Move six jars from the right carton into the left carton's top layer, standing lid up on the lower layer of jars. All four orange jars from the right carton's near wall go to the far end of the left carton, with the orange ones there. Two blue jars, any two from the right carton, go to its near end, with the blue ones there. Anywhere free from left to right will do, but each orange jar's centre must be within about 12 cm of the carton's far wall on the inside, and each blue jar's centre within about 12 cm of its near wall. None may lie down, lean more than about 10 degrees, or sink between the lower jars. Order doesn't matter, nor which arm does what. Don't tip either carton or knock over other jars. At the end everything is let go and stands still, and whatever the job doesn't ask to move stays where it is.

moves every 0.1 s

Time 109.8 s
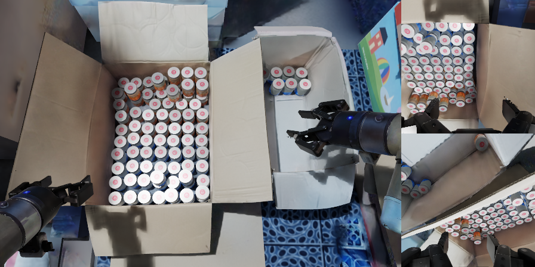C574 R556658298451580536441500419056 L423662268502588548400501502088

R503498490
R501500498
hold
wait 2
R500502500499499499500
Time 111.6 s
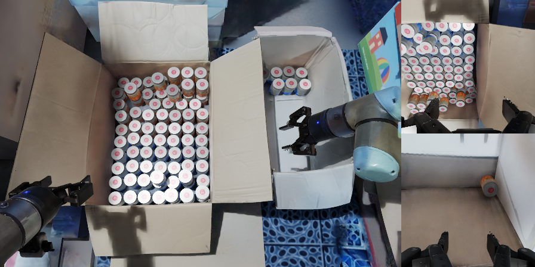C574 R561703300452587497505499400056 L423662268502588548400501502088

R502562491497471501500
R501559488497471503500
R501557486497472504500
R500553484497473505500
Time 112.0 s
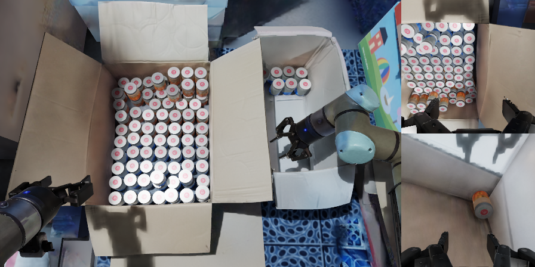C574 R562724295453585476540497408056 L423662268502588548400501502088

R500549484497475505500
R500544483497477506500
R500539484497479506500
R499533485498482506500
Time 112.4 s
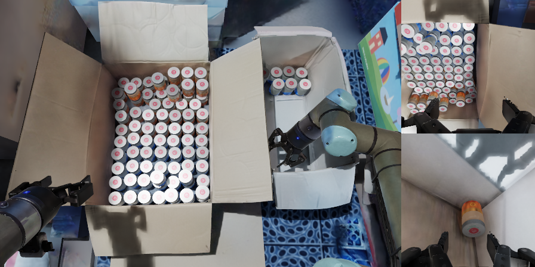C574 R562739290456581461565498424056 L423662268502588548400501502088

R499526488498486506500
R500519490498490504500
R500512494498494503500
R500505497499497501500
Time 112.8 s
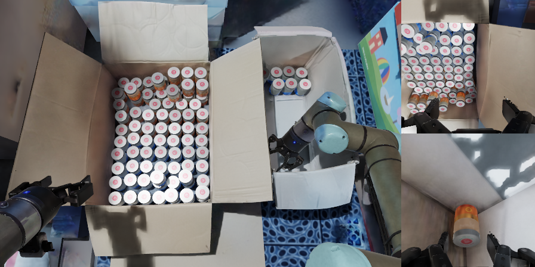C574 R562746287458578454573500432056 L423662268502588548400501502088

hold
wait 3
R498503498
R496506497
R495508496
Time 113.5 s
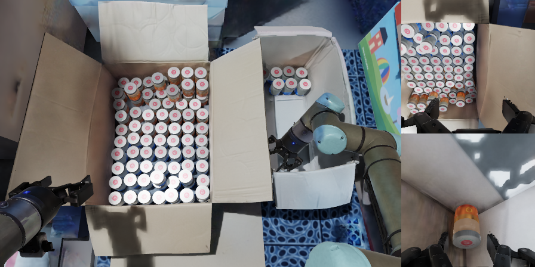C574 R561747286458578454574500433056 L423662268502588548400501502088

R496507496
R497506497
R497505497
R497505497
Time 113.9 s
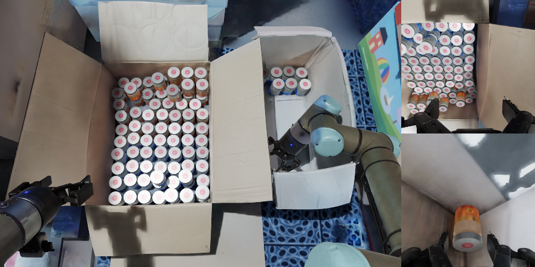C574 R560749285458578454574500433056 L423662268502588548400501502088

R497506496
R498505497
R498504498
R498504498
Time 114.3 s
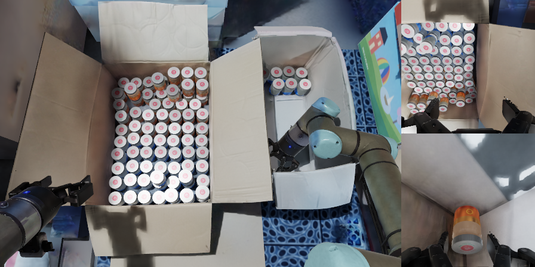C574 R559750284458578454574500433056 L423662268502588548400501502088

R497504498
R498504498
R498503498
R499503498
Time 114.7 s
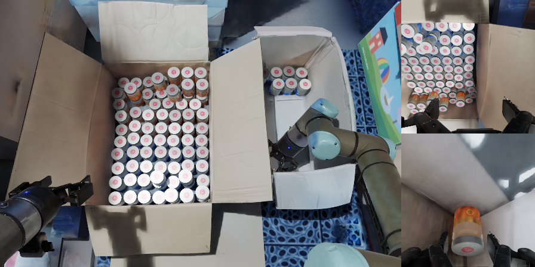C574 R559751283458578454574500433056 L423662268502588548400501502088

R498503498
R498503498
R498503498
R499503498
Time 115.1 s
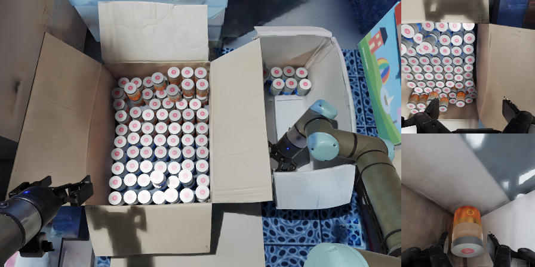C574 R558752283458578454574500433056 L423662268502588548400501502088

R499503499
R498503499
R498503499
R498503498
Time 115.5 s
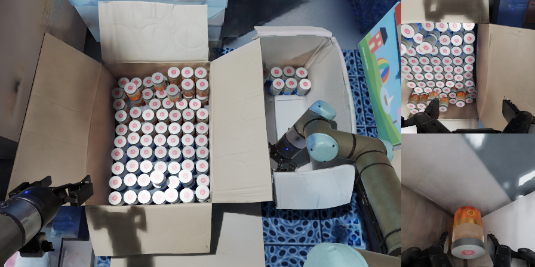C574 R558753283458578454574500433056 L423662268502588548400501502088

R499503498
R499502498
R499502499500500500460
R500501500500500500460
